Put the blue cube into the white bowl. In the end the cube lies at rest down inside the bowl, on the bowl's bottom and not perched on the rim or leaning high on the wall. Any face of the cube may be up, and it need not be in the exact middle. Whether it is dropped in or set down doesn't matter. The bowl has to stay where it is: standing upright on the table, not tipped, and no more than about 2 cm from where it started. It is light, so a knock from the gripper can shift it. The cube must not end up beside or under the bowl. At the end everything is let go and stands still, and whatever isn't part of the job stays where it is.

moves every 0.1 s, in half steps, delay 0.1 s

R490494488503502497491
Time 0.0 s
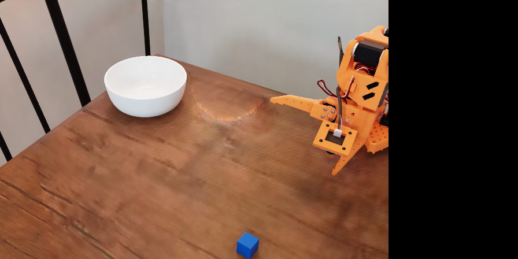C537 R542614376475591467588508453114

R480488477507504496491
R469484468510506493480
R462482459512506490484
R459486454514506490476
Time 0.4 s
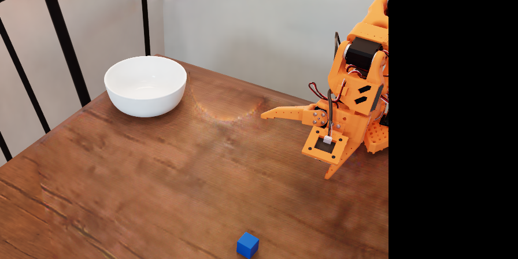C537 R538612371479594474588507452098

R457488455512508490484
R457492455510508491477
R458494452510508491484
R459500456511508488475
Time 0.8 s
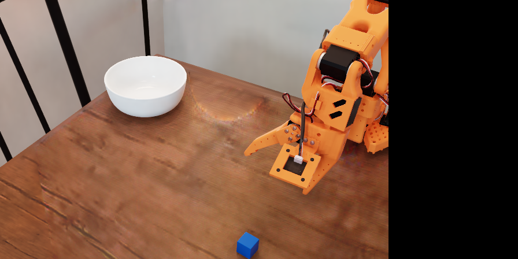C537 R529609361483597482586505450072

R462500459510508491483
R475502474506506494489
R481504479506506494493
R481506479510508491495
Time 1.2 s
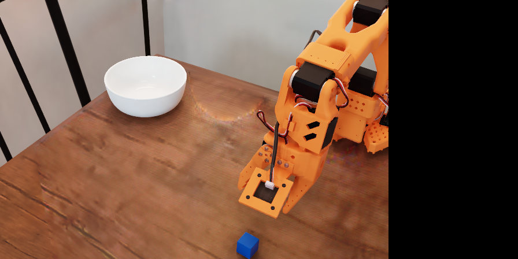C537 R522609354488599489584504447051

R481506481508508491500
R485508484506508494500
R488506487505506494500
R490504488505504496500
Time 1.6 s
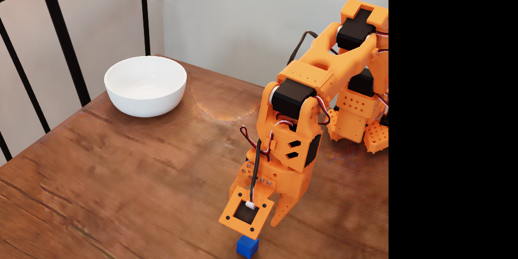C537 R519610350494600495583502444047

R493504490505504496500
R491504490503504497500
R491504490503504497500
R494502494503506497500
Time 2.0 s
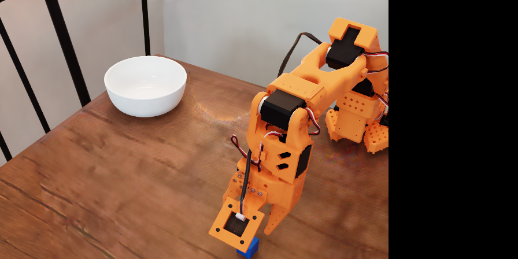C537 R517611348496600498582502442047

R499502496
hold
hold
hold
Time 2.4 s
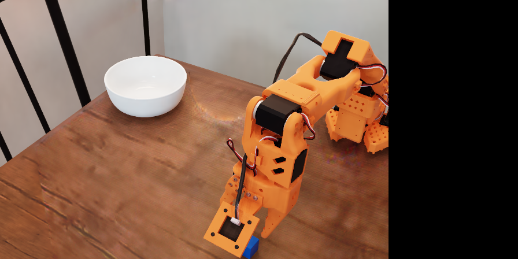C537 R516611348497600499581502441047

R500530500502502499500
R500560500505502496500
R503558503507502496500
R503526503503500497460
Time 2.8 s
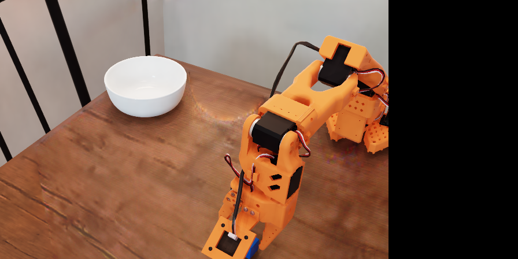C537 R516618348498600500580502441047

R502506501502500499460
R502504501500500500465
R502504501500500500483
R502502499500500500483
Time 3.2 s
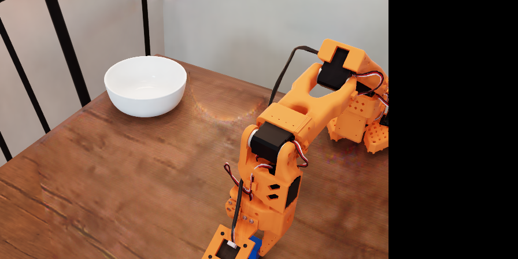C537 R516619348499600501580502440018

R502502499502500499483
R501478502
R499456504500502500490
R492444509495510504490
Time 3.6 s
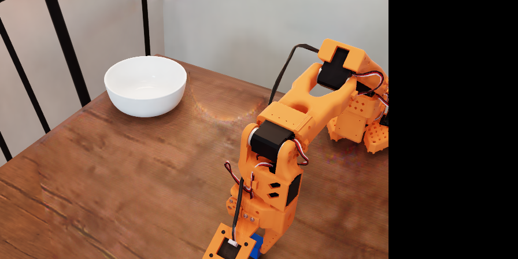C537 R517618348500600503580501440018

R486442515492516507490
R483446526492522507490
R483452532492526507490
R492474521495516504490
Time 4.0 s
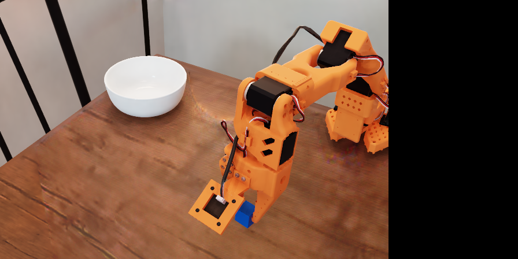C537 R514607352496600497572501431018

R500490506
R502496501
R500494500
R500496500
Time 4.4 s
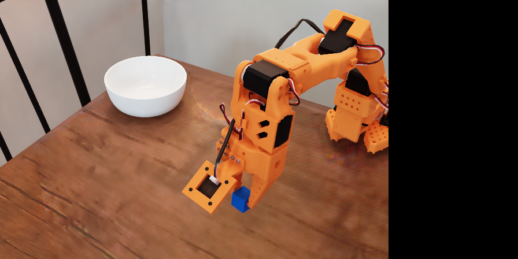C537 R513605354495600497569501427018

hold
hold
hold
hold
hold
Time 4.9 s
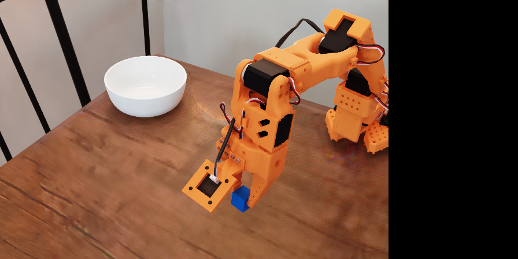C537 R513605354495600497569501427018

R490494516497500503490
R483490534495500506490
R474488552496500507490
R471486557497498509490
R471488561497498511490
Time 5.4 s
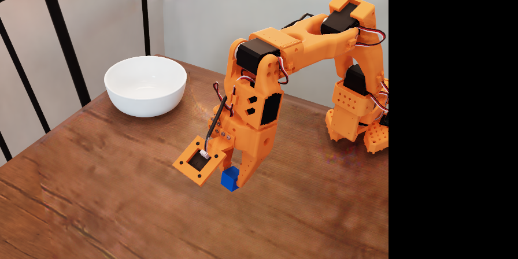C537 R509603362491599495567502426018

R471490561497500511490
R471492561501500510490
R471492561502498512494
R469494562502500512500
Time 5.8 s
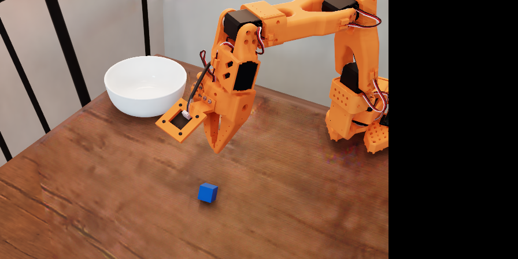C537 R503600375482598493567507426000

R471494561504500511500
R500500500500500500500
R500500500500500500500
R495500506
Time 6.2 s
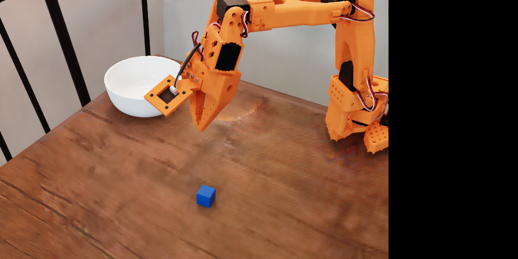C537 R499599382476597494565511425000

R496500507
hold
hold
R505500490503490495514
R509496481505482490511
